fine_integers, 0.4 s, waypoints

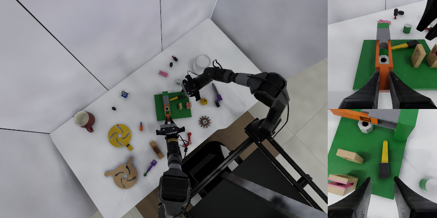R 383 -127 63, 15 49 -86, 96 -29 0, 32. L 327 36 69, 74 -46 -49, -53 -85 0, 14. Camera 240 140 1022, 15 -12 -98, -63 -78 0
38264,-12688,6336,-22209,-16424,-6090,3221,32695,3628,6891,23993,-6857,14023,1378

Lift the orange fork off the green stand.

38265,-12688,6336,-22209,-16423,-6092,3232,31154,4518,6884,24096,-6768,13910,864
